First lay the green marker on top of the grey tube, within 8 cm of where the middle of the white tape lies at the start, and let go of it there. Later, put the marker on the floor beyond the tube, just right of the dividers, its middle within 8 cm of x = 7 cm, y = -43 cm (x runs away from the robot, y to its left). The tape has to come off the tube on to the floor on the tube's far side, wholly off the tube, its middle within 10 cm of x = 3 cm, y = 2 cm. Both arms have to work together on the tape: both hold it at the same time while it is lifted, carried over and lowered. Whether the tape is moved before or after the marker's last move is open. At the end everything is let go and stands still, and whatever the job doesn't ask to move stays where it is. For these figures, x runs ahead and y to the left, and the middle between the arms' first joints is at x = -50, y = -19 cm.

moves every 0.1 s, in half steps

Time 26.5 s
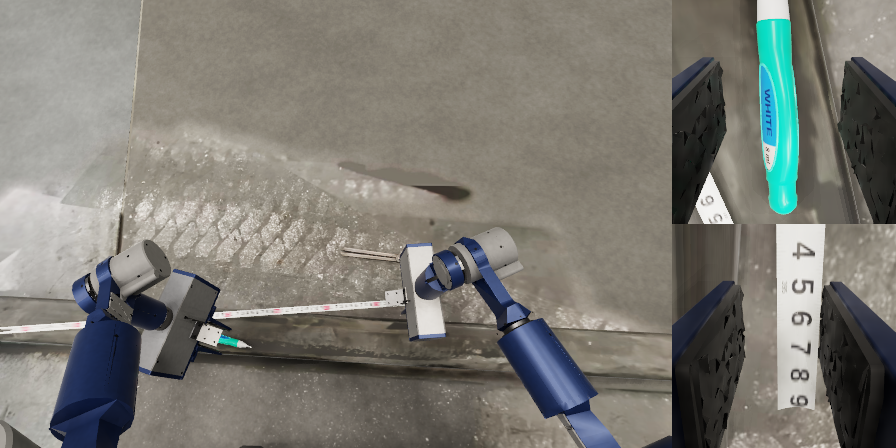C570 R536705279500600501494499600023e574608221 L444696261522597490471497404037e456574224

L430466508502492506500e503512492
L406490506503488507500
L388504511502484512500
L380508512502482512505
L380508510502482512505e459548511
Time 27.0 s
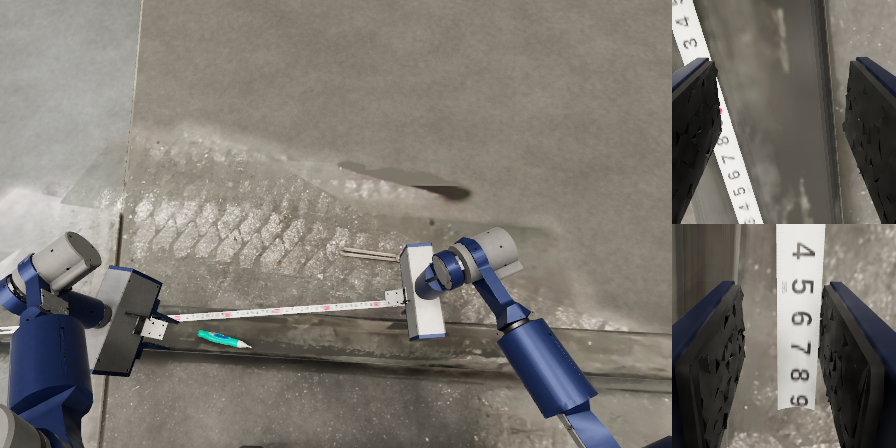C570 R536705279500600501494499600023e574608221 L416693264515599494484497401041e450578227

L378508511502482512500e458556508
L383512507502484510500
L381510508502484512505
L380508510502484512505
L384508511504484511500e439542509
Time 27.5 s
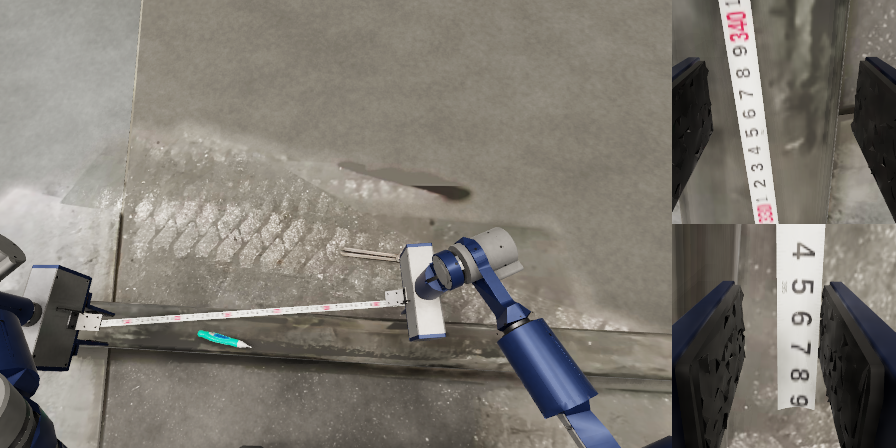C570 R536705279500600501494499600023e574608221 L388695266506600498498498400046e437588231

L386508510504484511500e437544503
L420508503500488506500
L445504502500492504500
L475502501
L494500500
